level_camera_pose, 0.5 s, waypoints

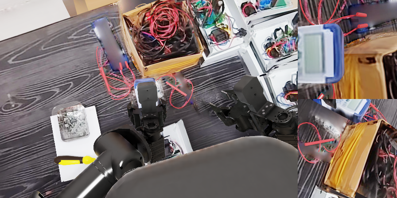R 196 764 181, -47 75 47, 71 0 71, 40. L -8 867 199, -8 77 63, 99 1 11, 78. Camera 939, 0 97 24, 100 0 0
R549691295453575547571500571040 L498717300492577563599501511078

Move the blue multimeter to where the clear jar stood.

R549691295453575547571500570042 L500700290493577563599500511080
